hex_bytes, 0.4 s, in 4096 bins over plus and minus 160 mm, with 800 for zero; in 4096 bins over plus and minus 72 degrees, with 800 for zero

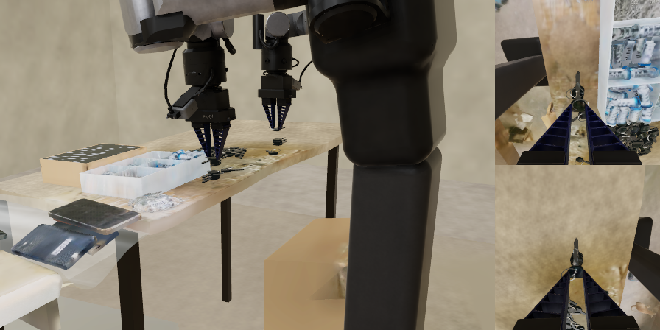R 85 243 1367, 4 100 -2, 78 -4 -63, 22. L -77 244 1013, 4 100 -2, -84 4 54, 22. Camera 298, 0 25 97, 100 0 0

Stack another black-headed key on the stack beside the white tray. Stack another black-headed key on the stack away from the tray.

8107FF8F47FA7FB813DF68148008F2800800800DF2
